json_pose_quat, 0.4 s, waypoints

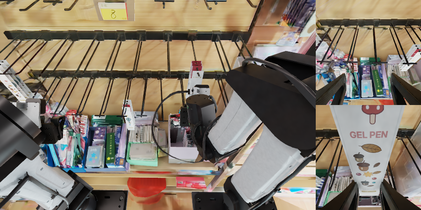R 314 -112 538, 88 0 -47, 0 -100 1, 32. L 240 348 557, 89 2 -46, 2 -100 0, 63. Camera -82 -1 1051, 61 2 -79, 2 -100 -1
{"right": {"position": [0.314, -0.112, 0.538], "rotation": [0.005, 0.856, 0.004, 0.517], "gripper": 0.032}, "left": {"position": [0.240, 0.348, 0.557], "rotation": [0.006, -0.855, -0.007, -0.518], "gripper": 0.063}}

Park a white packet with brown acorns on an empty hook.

{"right": {"position": [0.280, -0.111, 0.544], "rotation": [0.007, 0.864, -0.005, 0.503], "gripper": 0.000}, "left": {"position": [0.240, 0.348, 0.558], "rotation": [0.006, -0.856, -0.006, -0.518], "gripper": 0.062}}
